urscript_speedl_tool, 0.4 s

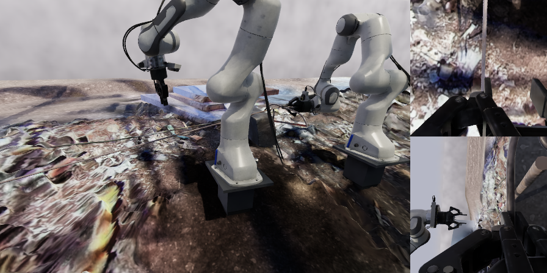R 509 296 1375, -100 2 0, 2 100 7, 10. L -199 204 1047, 12 99 5, 42 0 -91, 44. Camera 533, 0 34 94, 100 0 0

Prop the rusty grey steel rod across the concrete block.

speedl(in_tool([-0.001, -0.001, 0.001, 0.02, 0.00, 0.01]), a=5) # right
rq_move(124) # right
speedl(in_tool([0.000, 0.000, 0.000, 0.00, 0.00, 0.00]), a=5) # left
rq_move(127) # left
